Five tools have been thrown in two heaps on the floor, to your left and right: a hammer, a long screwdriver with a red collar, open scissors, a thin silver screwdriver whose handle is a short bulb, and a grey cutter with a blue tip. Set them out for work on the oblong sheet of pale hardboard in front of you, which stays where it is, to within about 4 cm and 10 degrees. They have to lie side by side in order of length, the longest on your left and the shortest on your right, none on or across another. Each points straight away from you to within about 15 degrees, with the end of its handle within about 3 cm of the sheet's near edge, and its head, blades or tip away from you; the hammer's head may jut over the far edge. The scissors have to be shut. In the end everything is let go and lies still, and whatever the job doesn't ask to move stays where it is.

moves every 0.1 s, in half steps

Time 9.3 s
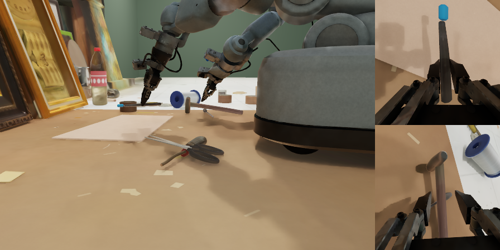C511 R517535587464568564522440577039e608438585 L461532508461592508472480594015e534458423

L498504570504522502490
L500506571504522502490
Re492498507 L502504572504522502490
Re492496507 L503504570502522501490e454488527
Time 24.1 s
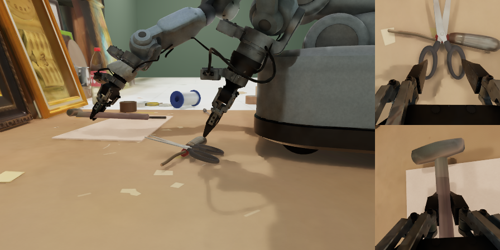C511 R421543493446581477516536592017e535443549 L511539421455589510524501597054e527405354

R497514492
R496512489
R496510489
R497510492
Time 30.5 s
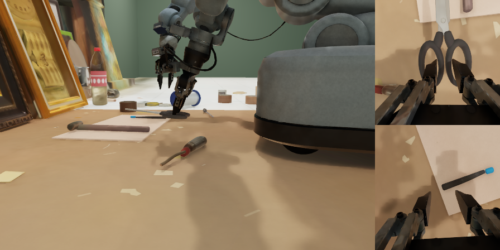C511 R478522554494593463410511542040e537383605 L490535468466594506522502597024e518434379

R549510556504480502500e535498521 L458498566499498497490
R551510557504480502500e538500522 L461500568
R550512552504482502500 L458500566499498497490e491536562
R550512552503482504500 L460500565500496496490e492534565
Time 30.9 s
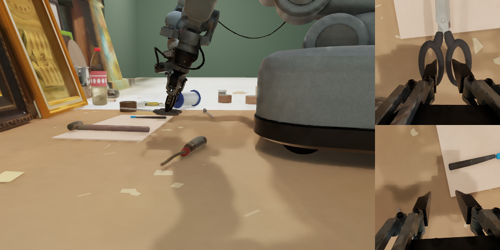C511 R488524565498594465404508528040e543382609 L483535482469595505522502598024e515441391

R551510555503482504500 L459500565500496496490
R551510557504480502500 L461500564
R550510554504480502500 L460500565499498497490
R548510558505482503500 L463500564
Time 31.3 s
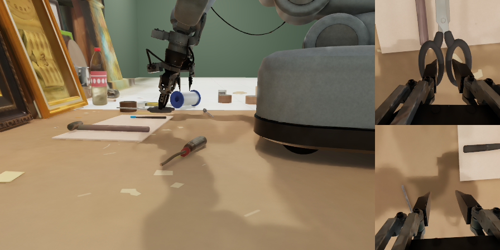C511 R499526575501594466401506513040e548381612 L477535495472596505521502598024e512445404

R549512561505482504500e539502516 L459500565499496497490
R548510558503482504500e541504517 L461502564
R551512557503482504500 L459506565499496497490
R547514555503482504500 L462510562498496495490
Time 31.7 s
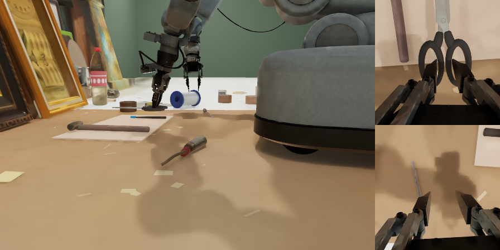C511 R508528586503595469400502498040e554381614 L471536509474597504520502598024e508447418

R546516553504484502500 L465514556
R541518550504486502500 L467518551499498497490
R534518540503490504500 L475522539
R530518534501492503500 L478520532
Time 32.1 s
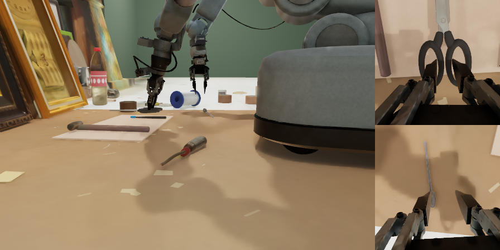C511 R515531594504595470401500488040e557381615 L465540519476597503519501598024e505447430

R527520528502492501500 L484526521499498497490e480486533
R524522529502492501500 L490530517e479486530
R516514518e510514502 L488518507
R512516517503498499500e508514502 L496516505
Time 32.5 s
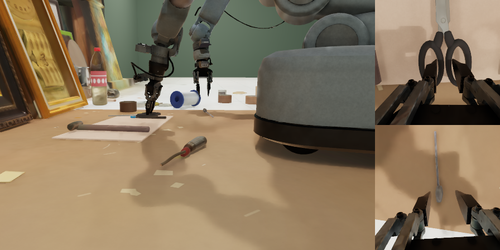C511 R519534598505596471401500483040e558383615 L464544521477597503518502598024e503445435

R507518512502498501500 L496518505
R508514511 L496514503
R504512506 L497510501
R502512505502498501500 L498512504e490492507
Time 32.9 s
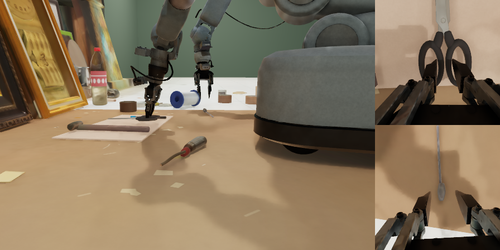C511 R520537600505596471402499482040e558385615 L464547521477597503518501598024e503445436

R502516505 L500514504e489492506
R502516505 L496512503
R503516504 L498512504
R501516503 L498514504
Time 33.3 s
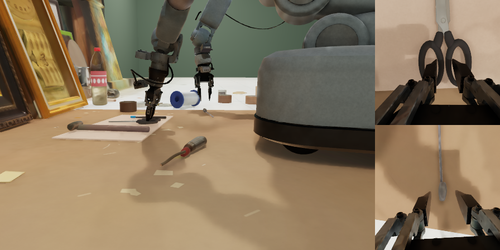C511 R521540600505596472402499481040e557387614 L464550522477597503518502598024e502444437

R499510502 L496508503500500500514
R499504502 L499502502500500500512
L499500502500500500509
hold
